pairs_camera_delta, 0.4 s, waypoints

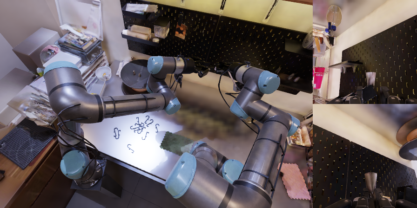R 320 -202 878, -27 -42 87, -95 25 -17, 11. L 267 -190 870, 91 -7 41, -30 -79 53, 31. Camera 1038, 0 -56 -83

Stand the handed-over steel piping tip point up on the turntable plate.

R: position x=+0 y=+0 z=+0 grip=-11 | L: position x=+19 y=+5 z=+21 rotation rx=+0.1 ry=+0.1 rz=-0.1 grip=-1
